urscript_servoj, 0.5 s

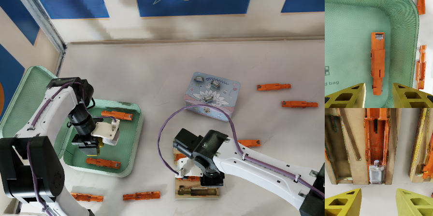R joints 55 103 74 -64 4 -37, 189 -62 59, 1 -10 -100, 100 5 1, 34. L joints 4 105 80 -87 8 100, 248 301 95, -37 -16 -91, -93 9 36, 26. Camera 11 7 856, 45 11 -89, 5 -99 -10
servoj([0.9626, 1.8044, 1.2830, -1.1174, 0.0743, -0.6438]) # right
rq_move(163) # right
servoj([0.0721, 1.8412, 1.3946, -1.5158, 0.1329, 1.7488]) # left
rq_move(182) # left

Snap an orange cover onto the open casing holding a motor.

servoj([0.5997, 1.7091, 1.2268, -1.0618, -0.0426, -1.0140]) # right
rq_move(154) # right
rq_move(184) # left
